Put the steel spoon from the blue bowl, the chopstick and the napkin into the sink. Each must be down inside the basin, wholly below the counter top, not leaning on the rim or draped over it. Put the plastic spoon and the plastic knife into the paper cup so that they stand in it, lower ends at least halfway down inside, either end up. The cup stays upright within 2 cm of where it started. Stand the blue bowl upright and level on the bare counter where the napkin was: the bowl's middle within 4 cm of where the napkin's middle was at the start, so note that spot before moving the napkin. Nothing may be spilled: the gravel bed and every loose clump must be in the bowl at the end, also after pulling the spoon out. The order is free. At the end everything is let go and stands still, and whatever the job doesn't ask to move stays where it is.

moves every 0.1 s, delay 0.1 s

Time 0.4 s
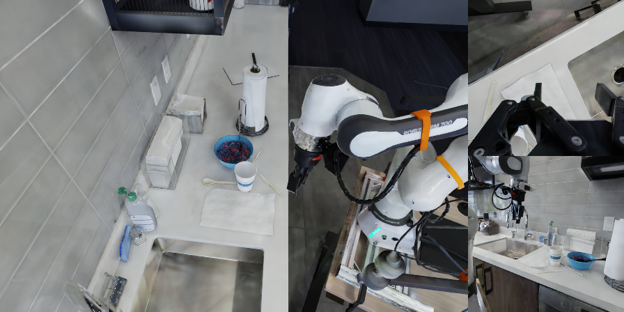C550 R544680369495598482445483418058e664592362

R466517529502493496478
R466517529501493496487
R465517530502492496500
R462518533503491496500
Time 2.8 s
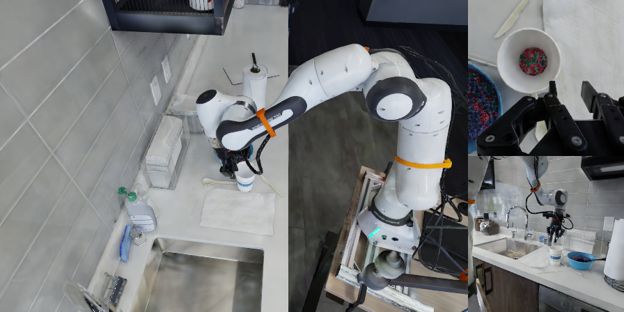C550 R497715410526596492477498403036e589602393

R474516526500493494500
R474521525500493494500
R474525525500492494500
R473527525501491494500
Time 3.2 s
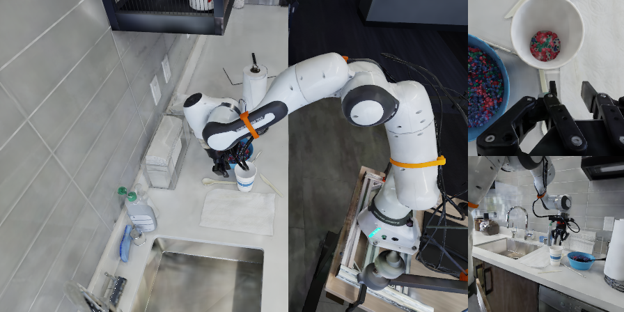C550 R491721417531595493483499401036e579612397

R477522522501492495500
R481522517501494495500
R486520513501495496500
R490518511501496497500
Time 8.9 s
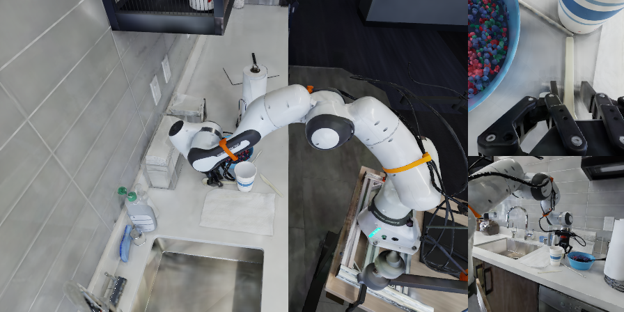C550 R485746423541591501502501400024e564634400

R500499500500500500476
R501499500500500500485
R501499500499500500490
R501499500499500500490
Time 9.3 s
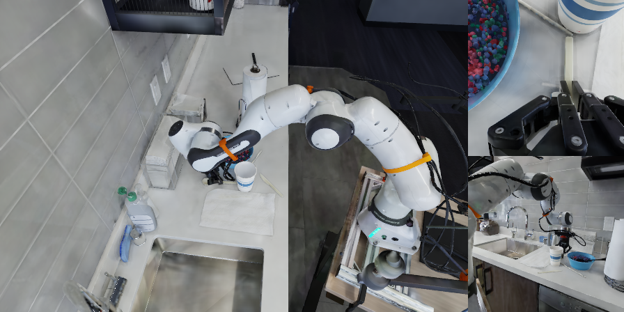C550 R485746423541591501502501400010e564634400

R501499500499500500490
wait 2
R500490499
R500481498
R497463486497499506490
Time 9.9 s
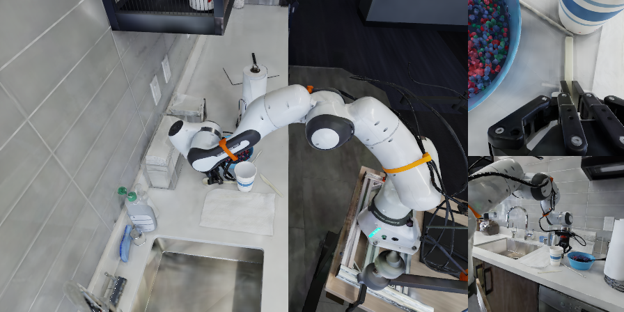C550 R485745423541591501502501400010e565632399

R495448474495498512490
R495436460493496518490
R498431451492495522490
R503431447492495524490
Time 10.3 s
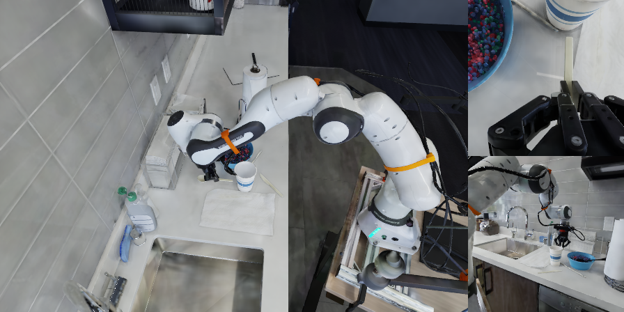C550 R479730415529596497505495400010e571622397

R507433447493494524490
R511437447494494525490
R514439448494494526490
R521444451494494527490
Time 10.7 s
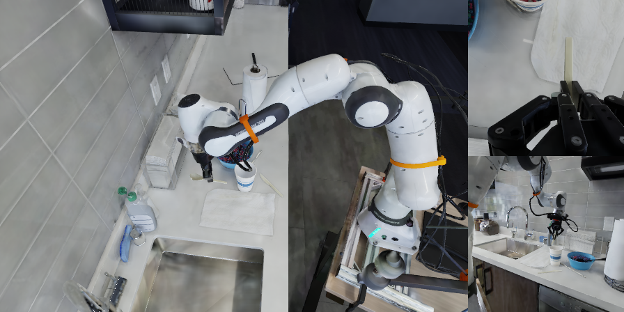C550 R476710399506599490514489402010e585605392

R528448455495494527490
R542463470497495526490
R554477484498496525490
R554490496500497520490
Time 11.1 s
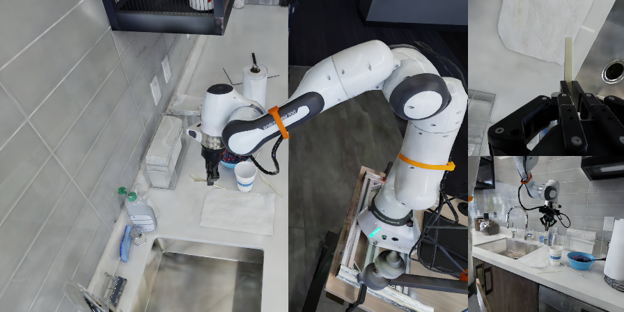C550 R480696386482596481523485404010e603593385

R552499516501498519490
R546502530502498519490
R539503537502498519490
R535503545502498519490
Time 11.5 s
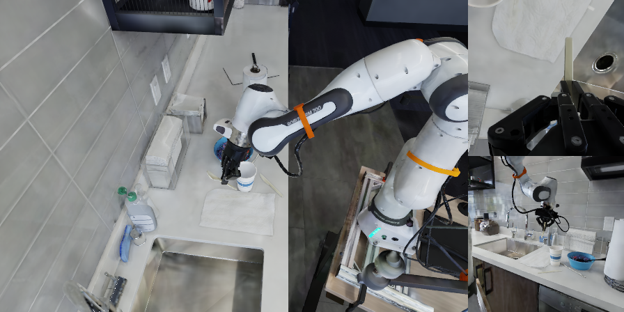C550 R492696390465591476529486405010e616587379

R531503548502498518490
R527502547503499518490
R521501538503499514490
R518501532503499511490
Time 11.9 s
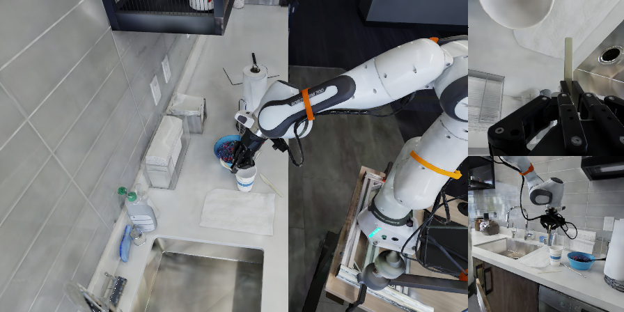C550 R498698402452584474533490406010e621586378

R515500526503500510490
R513500523503500509490
R513500521502500507490
R512500518502500506490
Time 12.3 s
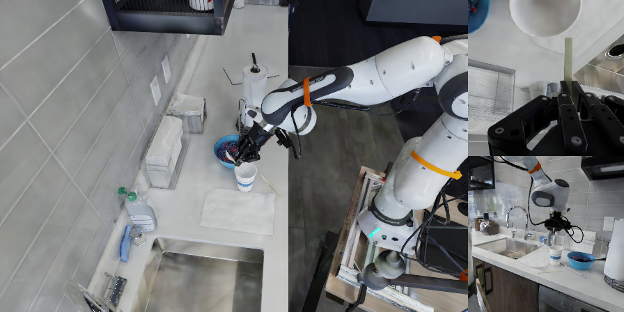C550 R500698411444578474535494407010e622586379

R511499514502500505490
R510499511501500504490
R510500510501499504490
R510500510500499503490
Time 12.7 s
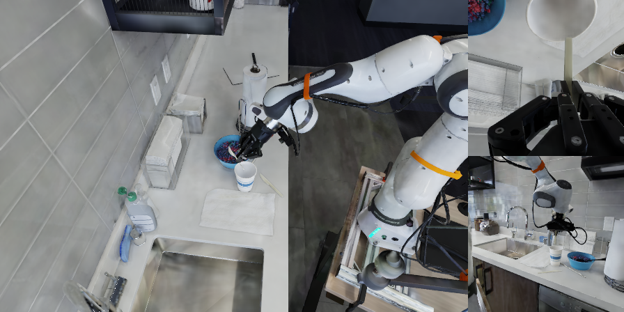C550 R501698415440576475536497407010e623586380

R510500510500500503490
R509500508
R508501505
R507501502
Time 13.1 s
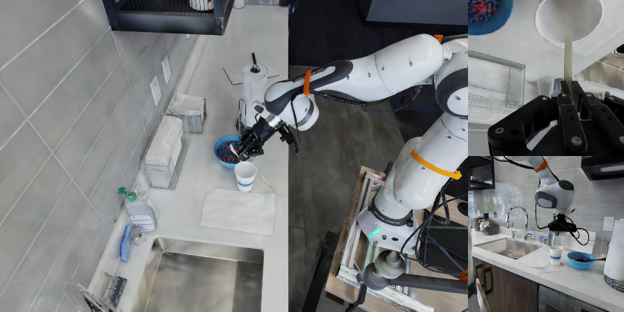C550 R502698417439575474536498407010e623586380

R507501501
R507501501
R507501501
R507500500
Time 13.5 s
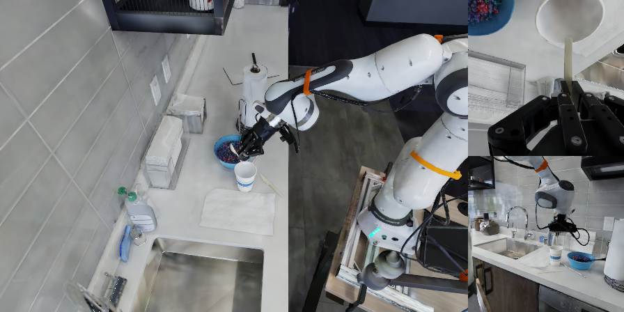C550 R503699417439575474536498407010e623586380

R505499500
R503498499
R502497498
R500498498
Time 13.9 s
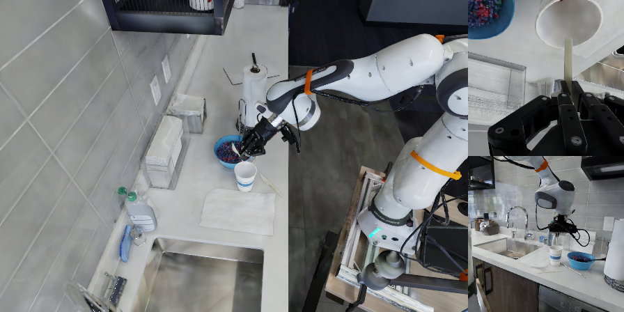C550 R504699418438575475536498407010e624586380

hold
hold
hold
hold
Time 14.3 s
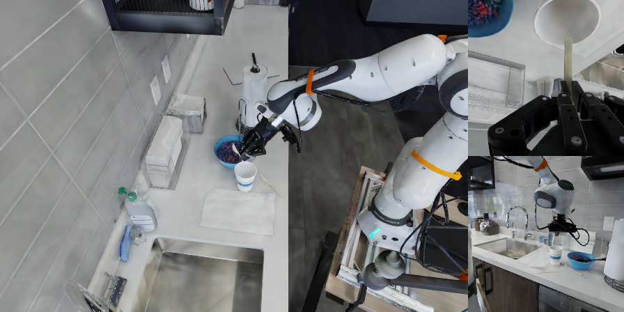C550 R504698417438574474536498407010e624586380

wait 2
R500509501
R500517501
R501529501
R500540503
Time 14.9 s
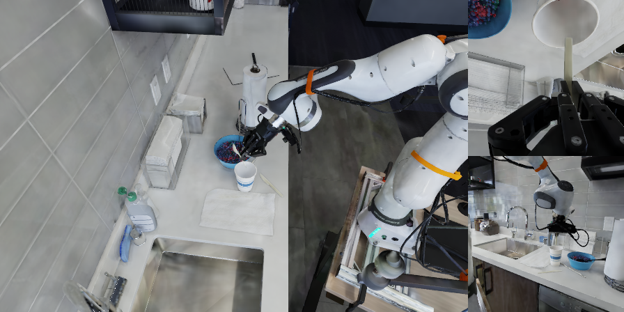C550 R505700416438574474536497407010e623586380

R499535504
R498537506
R497534507
R496532507
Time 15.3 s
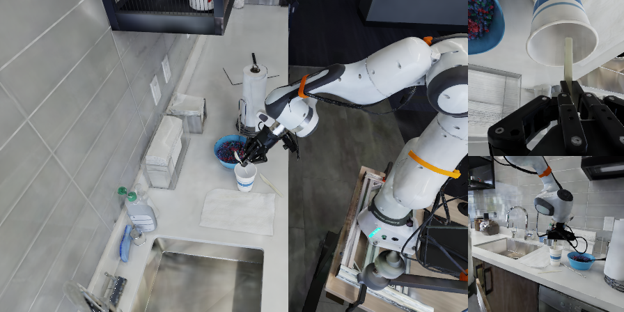C550 R506708416438573473536496407010e619587383

R495525507503500500490
R494522507503500499490
R493519508503500499490
R493518508503501499490
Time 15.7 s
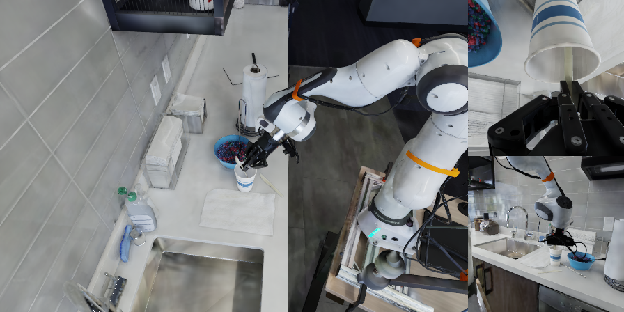C550 R507715415438573472537496407010e615588385

R493518508503501499490
R493518508503501499490
R494518508503500499490
R494518508503500499490
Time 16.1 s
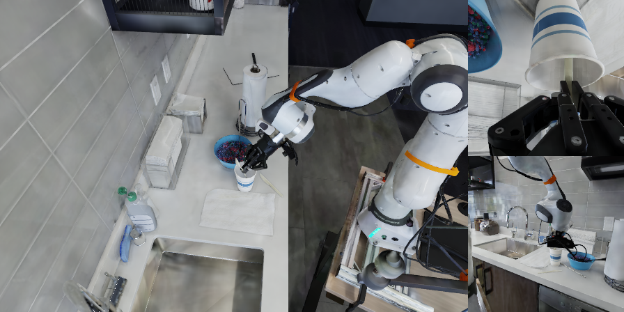C550 R507718416437573472537496407010e613589387

R494516508503500499490
R494513508503501499490
R494510508503501499490
R494508508503501499490
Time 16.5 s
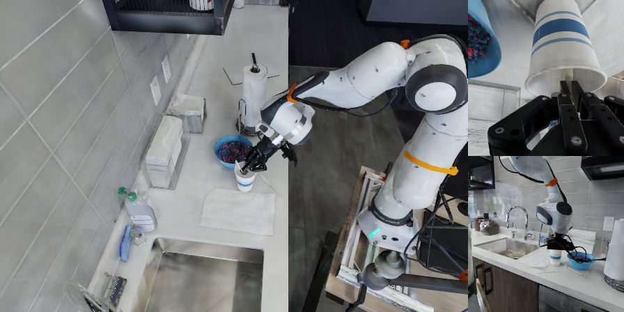C550 R507720416437573472537497407010e611590388

R495508507503501498490
R495508507503501498490
R495507505
R496506502
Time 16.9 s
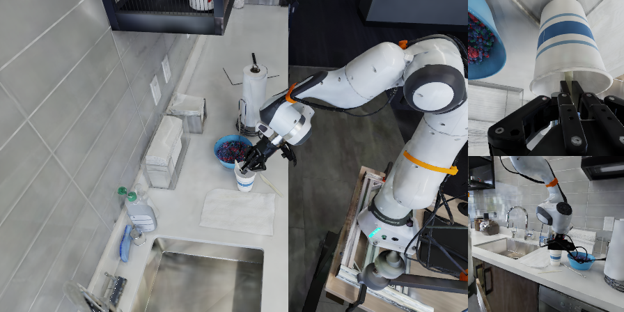C550 R506721417438574474536498407010e610590388

R497504500
R499501500
hold
R501498500
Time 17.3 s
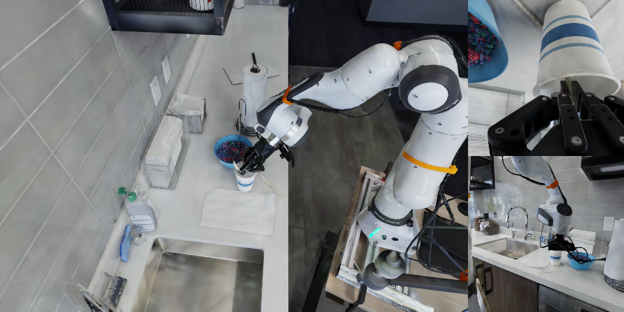C550 R505722417438575475536498407010e608591389

R502498500500500501517
R502498500500500501517
R502498500500500500517
R502498500500500500509
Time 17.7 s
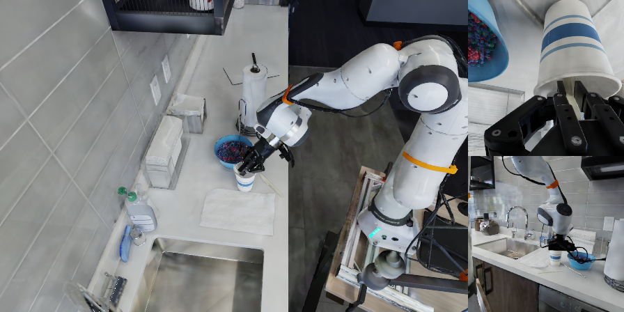C550 R505722418438574475536499407022e608591389

R502498500
R502498500
R502498500
R502498499
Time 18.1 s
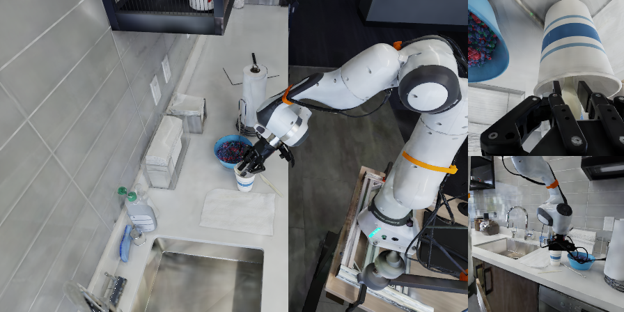C550 R505722418438574475536499407027e608591389

R502498499
R502498499
R502499498
R502499498
R502500498
hold
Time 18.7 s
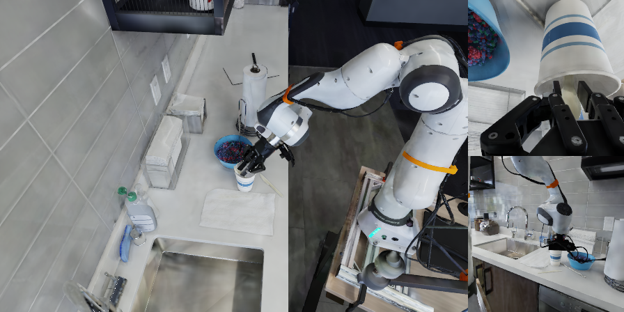C550 R505722418438574475536499407027e609591389

hold
hold
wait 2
R504493501
R509486503
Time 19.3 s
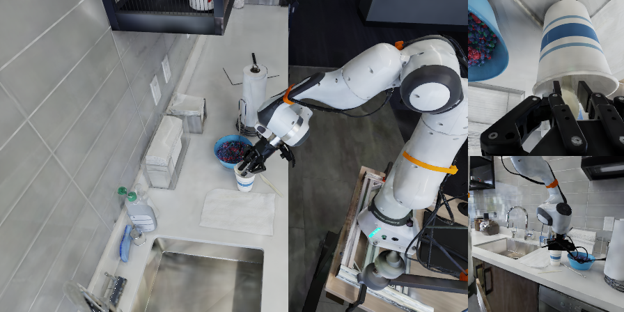C550 R505722418438575475536499407027e610590388

R516474500501498499500
R521464496502496499500
R513466480507492497523
R503472465510488495523
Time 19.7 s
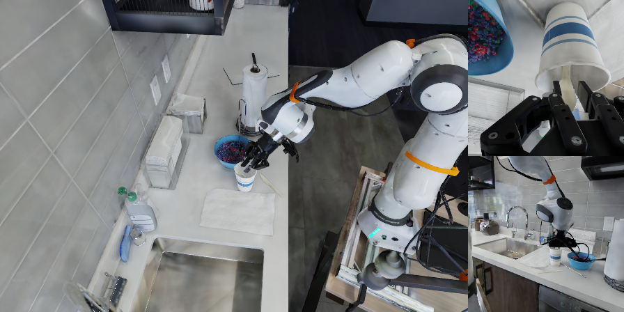C550 R509715418441577476540502408029e615588385

R498483466509490495521
R491492463512489493512
R487497464514487492500
R489500475511490493500
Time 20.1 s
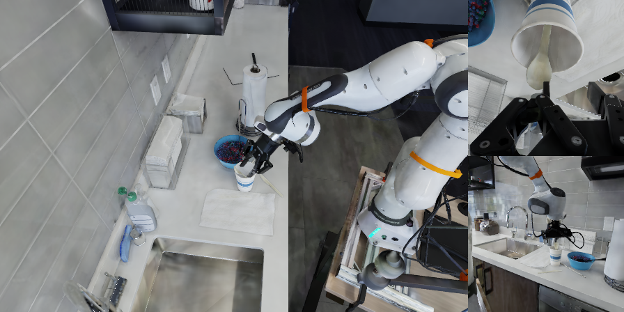C550 R508710408447582477551508414050e621586380

R482499474511489493500
R475498474512488493500
R477498481510491495500
R468500478510489494500
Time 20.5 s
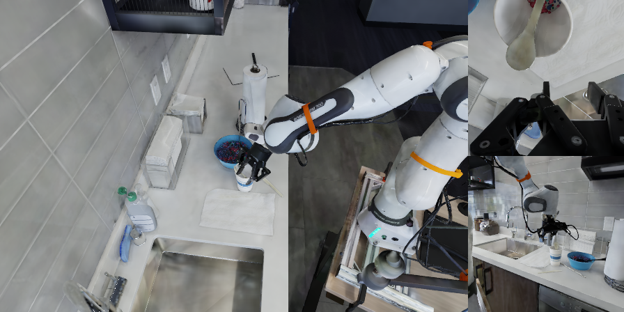C550 R505709398458589481564514425050e620587378

R463504476510487493500
R467507483508490494500
R462512480507488493500
R459516480507485490500
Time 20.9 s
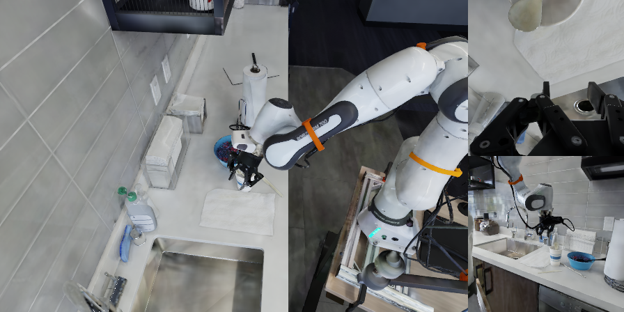C550 R498708392465593488574519436050e616588378

R454521480508482488500
R449525480508481487500
R448532483507481487500
R448538487507480486500
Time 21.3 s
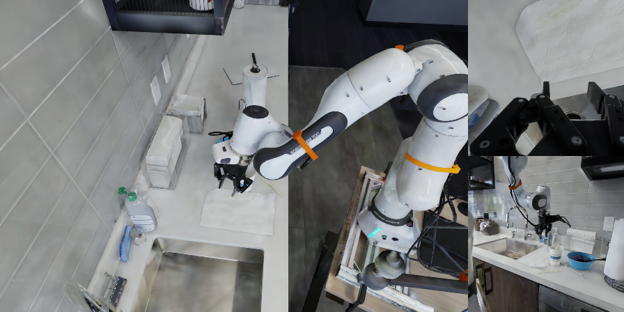C550 R489712386478597493587516454050e605591382

R458533493504486489500
R459536496503487489500
R461536498503487489500
R465531498503488490500
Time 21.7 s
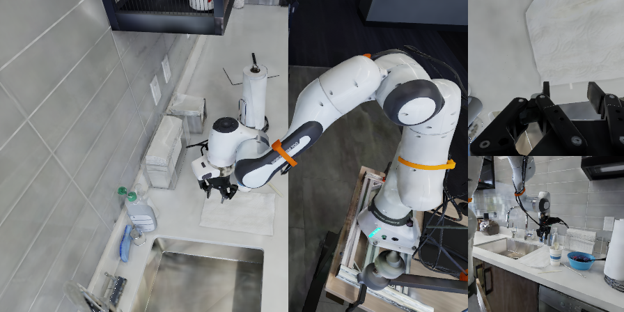C550 R480719384490599497595509469050e592599385

R469532498502489492500
R475532498501491493500
R480531499500493495500
R483529499500494495500
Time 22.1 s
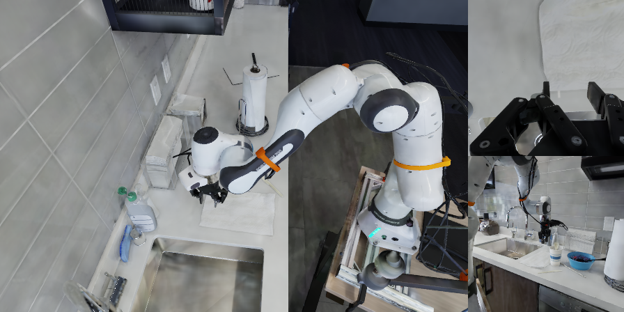C550 R474726384496600500597504478050e583605387

R486525500499495496500
R488522500499496496500
R489519500499497497500
R490518500499497497500
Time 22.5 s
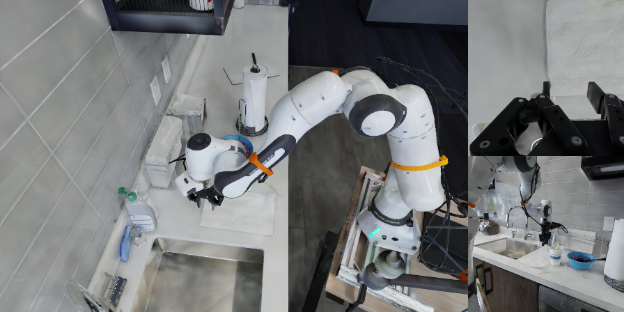C550 R472731384498600500598502480050e578609387

R490518499499496497500
R491518499500496497500
R492516499499497498500
R493514499499498498500
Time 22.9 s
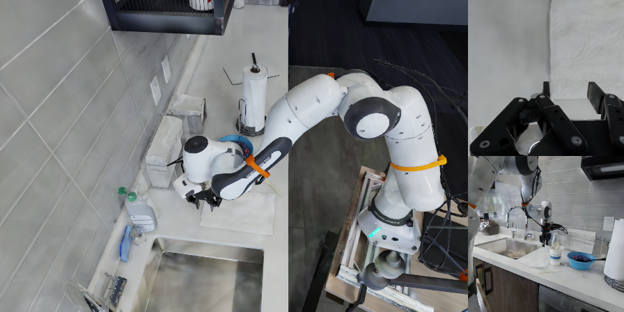C550 R471733384499600501598501482050e577611387

R494511499
R494509500
R494509500
R495509500
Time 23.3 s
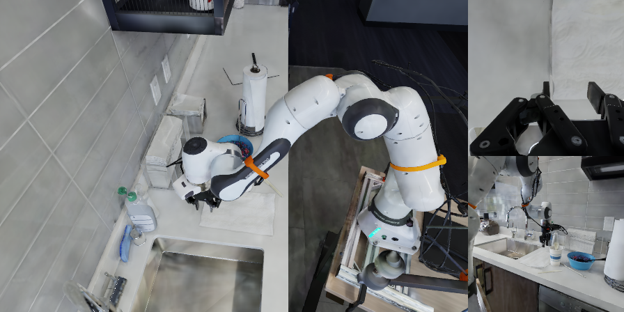C550 R471734384499600500598501483050e576612387

R496509500
R497507499
R498504499
hold
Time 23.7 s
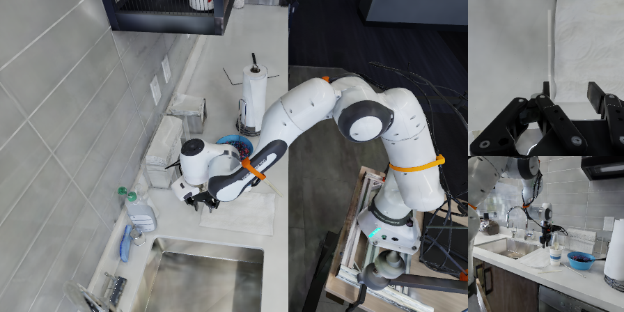C550 R470737384501600500599499484050e574614388

R500498499
R501497499
R501498499
R502498500
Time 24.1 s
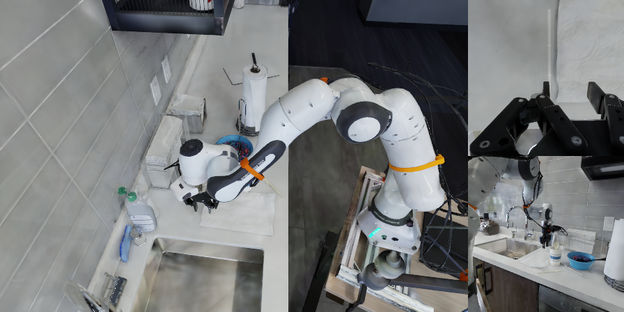C550 R469736383501600500599499484050e574615388

R502499500
R502499500
R502499500
R502499500
R502499500
R502499500
R502499500
R502499500
R502499500
R502499500
R502499500
R502501499
R501503499
R499506499
R497508499500499500500
R496509499
R495511498
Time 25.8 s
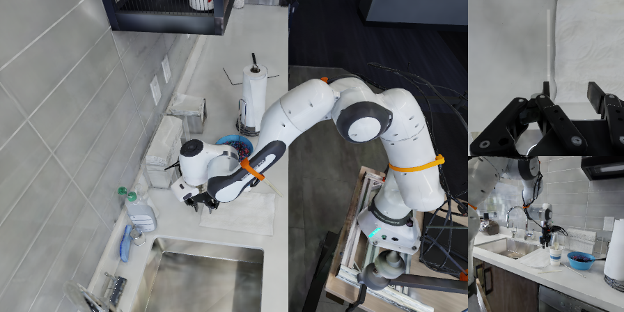C550 R470737383501600500599499484050e574615388

R494514498
R493514498
R492516498
R491517499501498502500
R490516499
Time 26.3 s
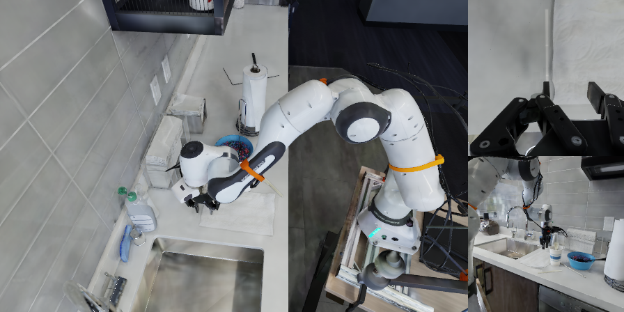C550 R471739383503600499599497484050e573615388

R489517499501498503500
R488517499501499503500
R488517500501499503500
R488517500501499503500
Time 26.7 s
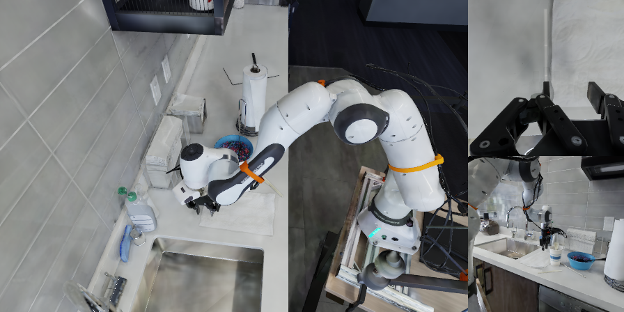C550 R471741383503600499599497484050e572616388

R487516500501499503500
R487516500501499503500
R487515500501499503500
R486515500501499503500
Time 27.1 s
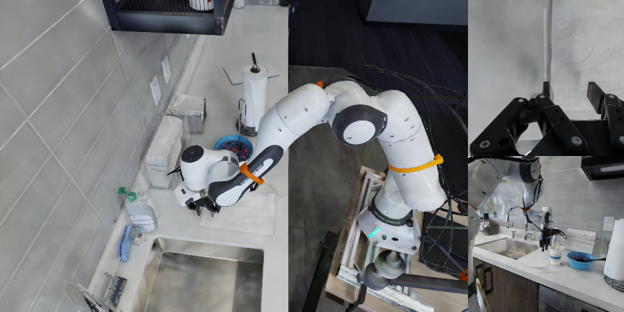C550 R471743383503600499599497484050e572617388

R486515501501499504500
R486515501501499504500
R486515501501498503500
R487515500501498503500
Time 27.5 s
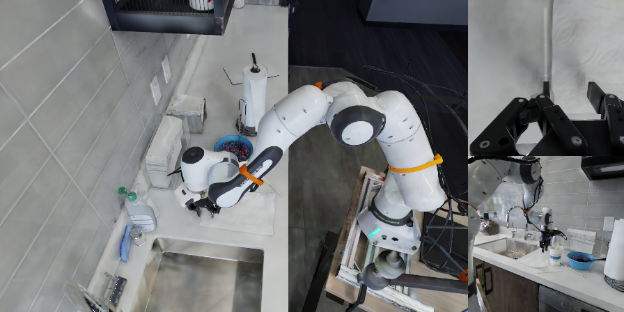C550 R471745383503600499599497484050e571618388

R486515500501498503500
R486513500501499503500
R485512501502499504500
R485510501502499504500
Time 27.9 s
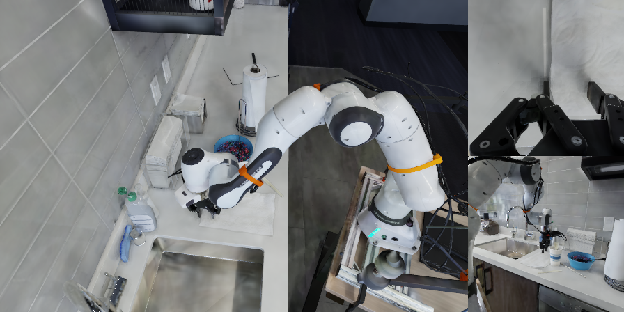C550 R472747383503600498599496484050e571618388

R485509501502499504500
R486509500502499503500
R486509500501499503500
R488509500
